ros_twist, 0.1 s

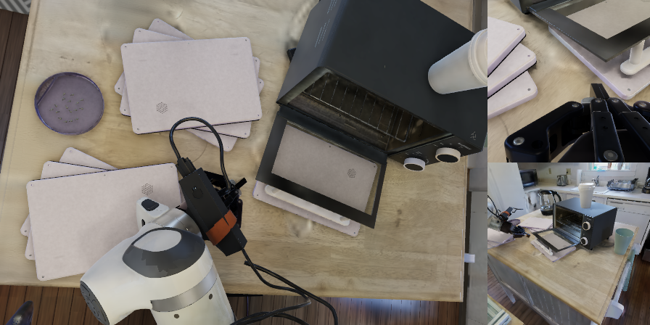R 466 22 35, 45 -72 -53, -85 -53 -1, 0. Camera 454 202 735, 7 -26 -96, -3 -97 26

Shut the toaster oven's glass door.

twist: {linear: {x: -0.005, y: -0.003, z: -0.002}, angular: {x: -0.02, y: 0.00, z: -0.05}}
gripper: {position: 0.000}
